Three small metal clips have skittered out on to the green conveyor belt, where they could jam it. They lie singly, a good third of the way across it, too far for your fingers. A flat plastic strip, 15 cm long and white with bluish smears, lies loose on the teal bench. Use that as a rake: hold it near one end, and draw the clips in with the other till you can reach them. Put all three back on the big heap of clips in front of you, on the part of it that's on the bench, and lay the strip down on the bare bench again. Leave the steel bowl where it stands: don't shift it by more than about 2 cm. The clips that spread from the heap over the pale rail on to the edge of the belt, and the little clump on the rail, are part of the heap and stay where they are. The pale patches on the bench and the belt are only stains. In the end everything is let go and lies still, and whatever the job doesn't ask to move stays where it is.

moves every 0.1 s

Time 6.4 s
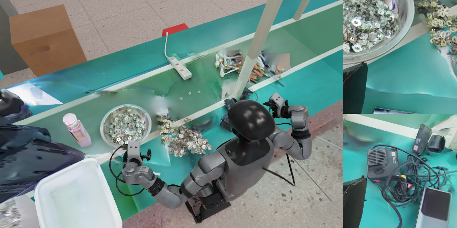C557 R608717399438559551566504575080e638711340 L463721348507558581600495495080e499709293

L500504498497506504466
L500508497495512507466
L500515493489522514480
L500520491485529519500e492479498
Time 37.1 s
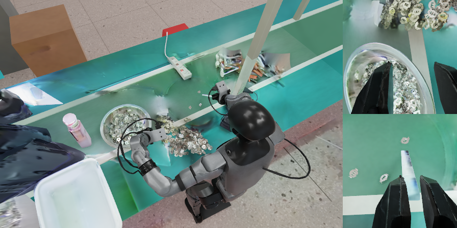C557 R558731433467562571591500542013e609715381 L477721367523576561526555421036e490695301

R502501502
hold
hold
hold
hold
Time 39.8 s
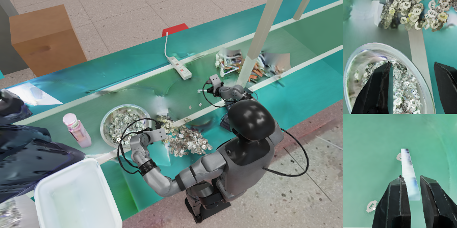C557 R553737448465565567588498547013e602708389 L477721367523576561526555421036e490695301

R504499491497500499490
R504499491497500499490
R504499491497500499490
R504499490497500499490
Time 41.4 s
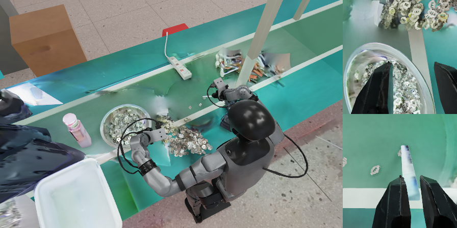C557 R559736437469574559588499547013e607710386 L477721367523576561526555421036e490695301

R505501489
R505501488
R505500488
R505500488
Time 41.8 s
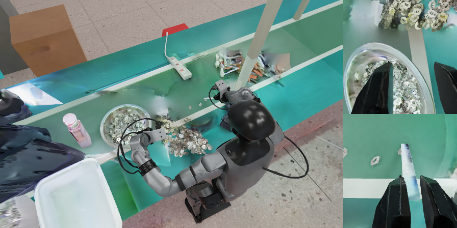C557 R561736433469575559588499548013e609711385 L477721367523576561526555421036e490695301

R505500489
R505500490
R505500490
R504500492
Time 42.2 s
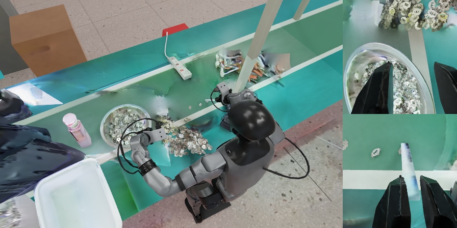C557 R563737430469575559588499548013e611713383 L477721367523576561526555421036e490695301

R503500493
R502500495
R502500496
R502494497501501502490
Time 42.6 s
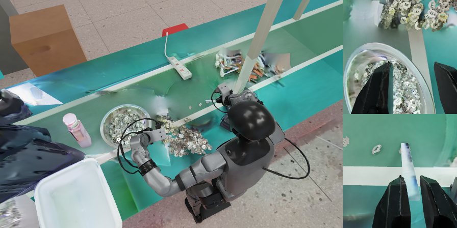C557 R564736428469575559588499548013e612714382 L477721367523576561526555421036e490695301

R502488498504501503490
R502486489509499506490
R503486479514496509490
R497490466511490507490
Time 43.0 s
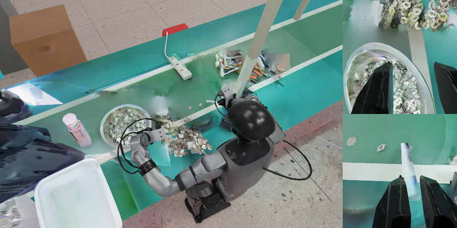C557 R565734423463567564586499551013e616716377 L477721367523576561526555421036e490695301

R489490458507485504490e511511480
R484495452502481502490e507507486
R485501446499479500490
R486504445499479499490
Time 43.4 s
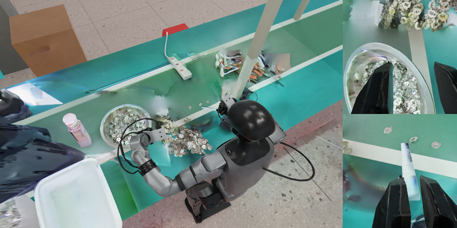C557 R560732407448563557573498568013e620719371 L477721367523576561526555421036e490695301

R486505444498479499490
R489505453498483499490
R491504460498486500490e507497497
R495504476498492500490e506496499
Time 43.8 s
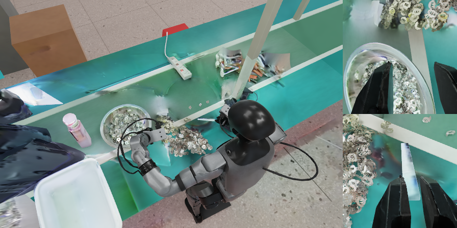C557 R556732393439564546558497581013e621719369 L477721367523576561526555421036e490695301

R498503487498496500490
R499503495
R500503497
R500502498
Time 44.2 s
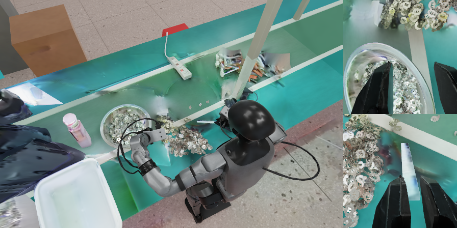C557 R556733391437564544556498583013e622718370 L477721367523576561526555421036e490695301

R500503498
R500502498
R500502499
hold
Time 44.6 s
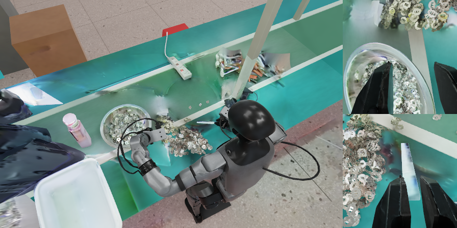C557 R555733390437565543556499583013e622719369 L477721367523576561526555421036e490695301

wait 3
R501512499499501500490
R502524499
R508533497498501495490
R513534498498500491490
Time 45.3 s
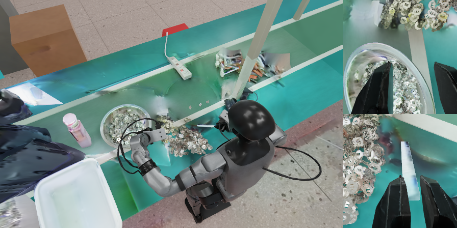C557 R557741389439567542558502581013e623722362 L477721367523576561526555421036e490695301

R515537492494499487490e508496497
R518543489491499484490e506495501
R516542488489499484490
R511538491490500486500
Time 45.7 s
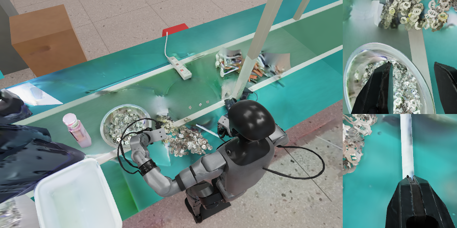C557 R562756386452581534558500582000e624721361 L477721367523576561526555421036e490695301

R508530494493499488500
R505522495495499491500
R500500500500500500500
R500500500500500500500
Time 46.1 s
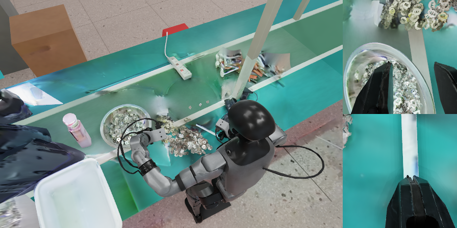C557 R564762385459586530558500581000e622723362 L477721367523576561526555421036e490695301

hold
hold
hold
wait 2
R497490504500500501532
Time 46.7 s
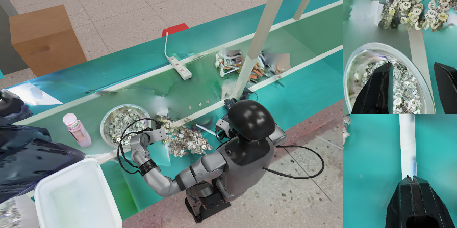C557 R564761386459586530558499581005e622722363 L477721367523576561526555421036e490695301

R496480508501501501532
R490470524501503502522
R486465537501504503500e488481541
R488473553501507504500e491477540
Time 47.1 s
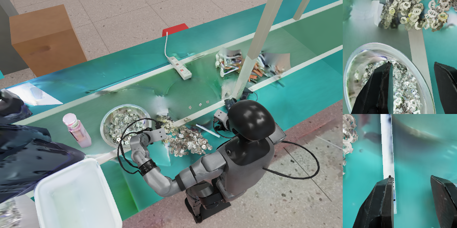C557 R560750397458583536560496580032e617720372 L477721367523576561526555421036e490695301

R493485560500510506500
R496495566501512507500
R501497577506514506500
R502503577506513506500
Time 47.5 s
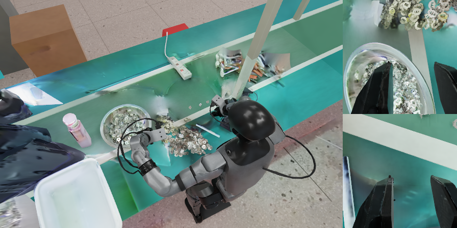C557 R557749418456579542569500572032e614714380 L477721367523576561526555421036e490695301

R503508575506512505500
R504511559505509503500
R504511546504506502500
R502505526503503502500
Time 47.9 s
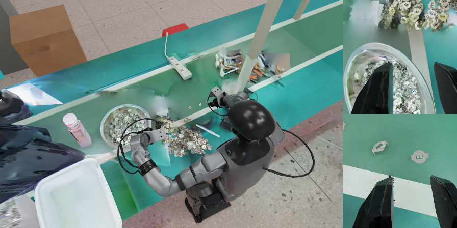C557 R558754436457576548575500566032e609711385 L477721367523576561526555421036e490695301

R502499515502502501500
R501495507
R500494506
R499493506
